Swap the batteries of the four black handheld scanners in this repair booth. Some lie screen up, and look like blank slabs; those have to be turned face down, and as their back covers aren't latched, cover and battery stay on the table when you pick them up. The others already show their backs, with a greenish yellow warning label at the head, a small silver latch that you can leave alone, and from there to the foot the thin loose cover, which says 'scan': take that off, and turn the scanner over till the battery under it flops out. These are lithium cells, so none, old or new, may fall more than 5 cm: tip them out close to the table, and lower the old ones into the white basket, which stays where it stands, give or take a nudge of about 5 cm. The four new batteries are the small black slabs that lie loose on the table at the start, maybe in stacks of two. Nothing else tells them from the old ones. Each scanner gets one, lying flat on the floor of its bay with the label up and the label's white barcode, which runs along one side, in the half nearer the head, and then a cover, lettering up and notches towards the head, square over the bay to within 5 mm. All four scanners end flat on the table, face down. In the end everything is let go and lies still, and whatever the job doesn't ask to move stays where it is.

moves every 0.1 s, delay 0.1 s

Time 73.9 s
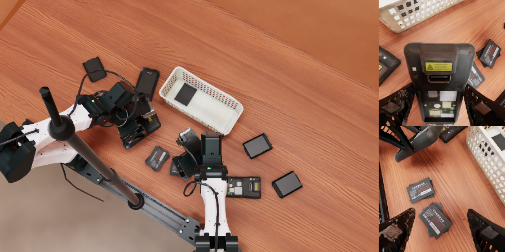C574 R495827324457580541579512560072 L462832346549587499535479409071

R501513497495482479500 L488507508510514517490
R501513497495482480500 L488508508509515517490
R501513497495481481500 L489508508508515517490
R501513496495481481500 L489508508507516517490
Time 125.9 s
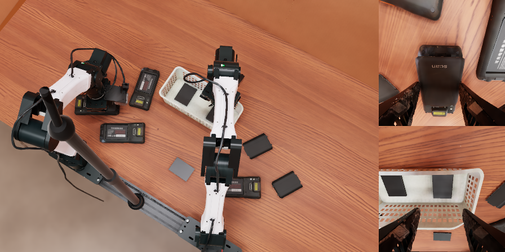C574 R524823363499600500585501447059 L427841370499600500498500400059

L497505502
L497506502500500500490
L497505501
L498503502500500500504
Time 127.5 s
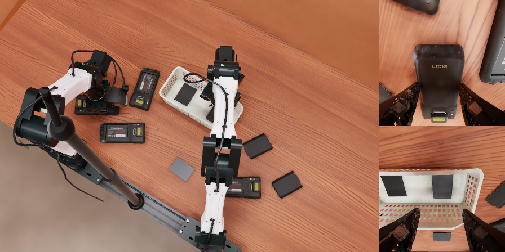C574 R524823363499600500585500447059 L426844370499600499497499400059

hold
L501499501501500500490
hold
L501499500500500500504
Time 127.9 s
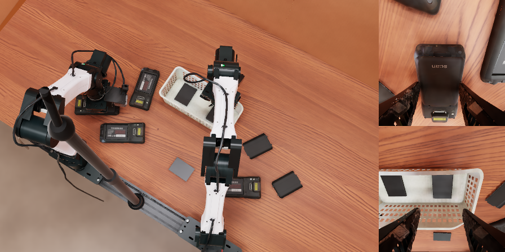C574 R524823363499600500585500447059 L426844370499600500497500400059

hold
L500500500500500500514
L500500500500500500513
L500500500500500499508
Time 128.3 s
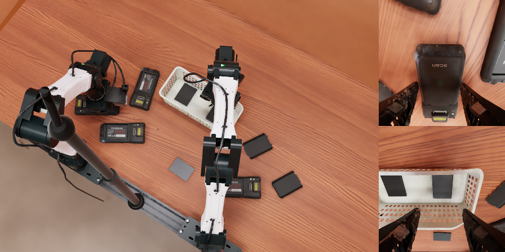C574 R525823363499600500585500447059 L426844371499600500497500400068

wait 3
L502489508502496499500
L503478518505492498500
L501478525505485498507
L499482528504478498507
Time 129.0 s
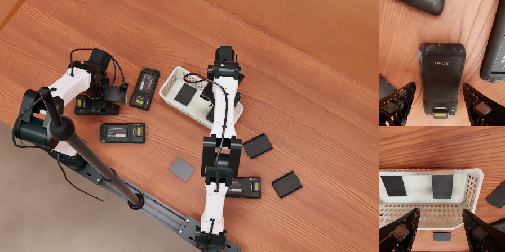C574 R525823363499600500585500447059 L426841372499600502500502400073

L496488524501474499500
L496493522499472499500
L498496516498456498500
L499498510498440497500
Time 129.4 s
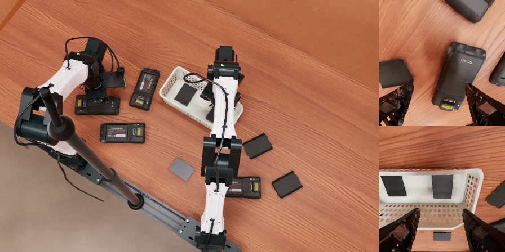C574 R525823363499600500585500447059 L425837379500600505525504403078

L500499506498427496500
L501499505499420496500
L499498512499432497500
L498498518499446497500
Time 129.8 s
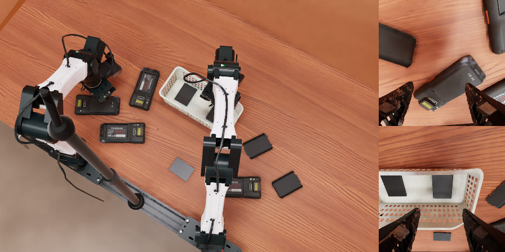C574 R525823363499600500585500447059 L424837380500600504578502438078

L496498523499458498500
L496499524499464498500
L496499524499467498500
L495499524499469498500
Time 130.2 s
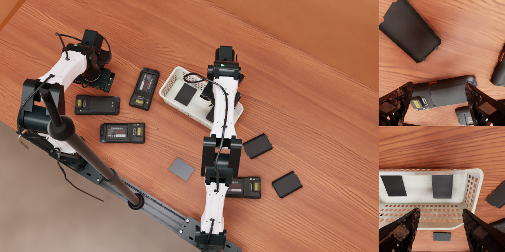C574 R525823363499600500585500447059 L422837386500600504597501476078

L495499524499470498500
L496500524499470498500
L496502524499470498500
L496503523499470498500
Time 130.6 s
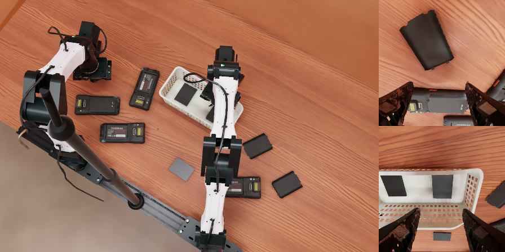C574 R525823363499600500585500447059 L420837393500600504600500504078

L496505522499472499500
L496507520499474499500
L497508518498478499500
L496508516499481499500
